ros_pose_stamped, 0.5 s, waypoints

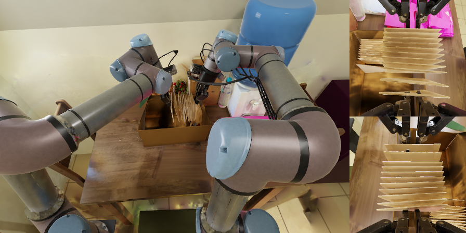R 522 -150 272, -16 33 -93, 99 5 -15, 11. L 515 -20 270, -13 -31 -94, -99 -5 16, 12. Camera -92 -43 897, 64 0 -77, -3 -100 -2
right_pose: {position: {x: 0.5224, y: -0.1496, z: 0.2718}, orientation: {x: -0.686, y: -0.703, z: -0.063, w: 0.177}}
right_gripper: {position: 0.0114}
left_pose: {position: {x: 0.5150, y: -0.0203, z: 0.2701}, orientation: {x: 0.723, y: -0.670, z: 0.055, w: 0.160}}
left_gripper: {position: 0.0118}

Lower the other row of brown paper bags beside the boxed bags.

right_pose: {position: {x: 0.5204, y: -0.1476, z: 0.2618}, orientation: {x: -0.682, y: -0.706, z: -0.064, w: 0.179}}
left_pose: {position: {x: 0.5129, y: -0.0223, z: 0.2601}, orientation: {x: 0.724, y: -0.668, z: 0.058, w: 0.162}}
left_gripper: {position: 0.0121}
